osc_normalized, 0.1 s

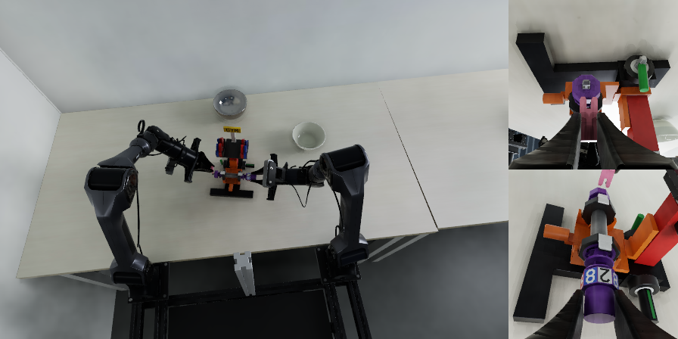R 316 -65 58, 30 82 -49, 94 -18 29, 22. L 348 96 100, -10 -67 -74, 98 -20 5, 12. Camera -156 -33 998, 47 -3 -88, -9 -100 -1

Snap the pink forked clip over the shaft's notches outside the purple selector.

[0.000, 0.000, 0.000, 0.000, 0.000, 0.000, 1.00, 0.000, 0.000, 0.000, 0.000, 0.000, 0.000, 1.00]
